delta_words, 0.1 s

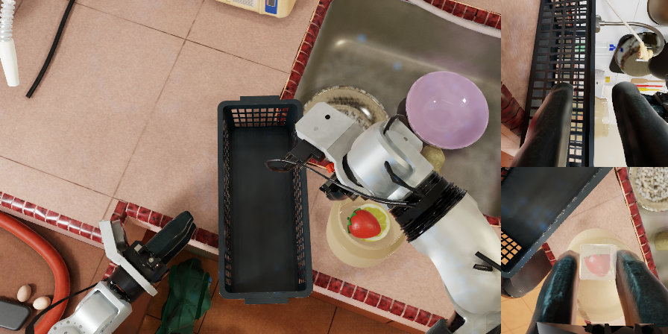R 120 757 235, -12 99 11, 70 0 71, 23. L -91 848 201, 69 2 73, 1 -100 1, 28. Camera 922, 0 95 32, 100 0 0

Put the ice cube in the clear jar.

R right 18 down 2 near 11 tipnear 2 ccw 2 tipright 2 close 11 L right 0 tipaway 0 open 1
